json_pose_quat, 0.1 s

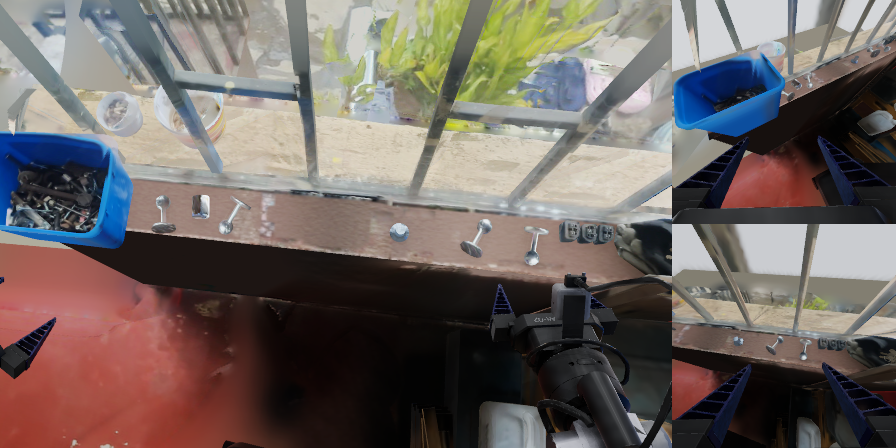R 436 -317 191, 78 21 -59, 28 -96 2, 103. L 244 420 194, 74 -31 -60, -38 -93 1, 103. Camera 240 -55 1071, 25 6 -97, 22 -97 0
{"right": {"position": [0.436, -0.317, 0.191], "rotation": [0.055, -0.883, -0.129, -0.448], "gripper": 0.103}, "left": {"position": [0.244, 0.420, 0.194], "rotation": [0.090, 0.877, -0.171, 0.440], "gripper": 0.103}}

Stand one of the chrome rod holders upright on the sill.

{"left": {"position": [0.271, 0.400, 0.207], "rotation": [0.085, 0.877, -0.177, 0.439], "gripper": 0.095}}
